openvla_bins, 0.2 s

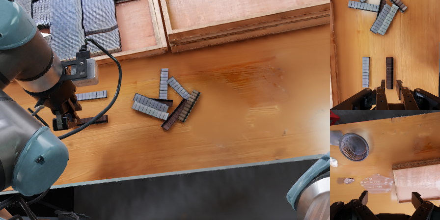R 405 -218 385, 9 -9 99, -100 2 9, 88. L -188 7 740, 9 40 91, 10 91 -41, 26. Camera 713, -9 -40 -91

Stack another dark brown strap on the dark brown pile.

128 128 128 128 128 128 255 131 126 128 129 124 124 75
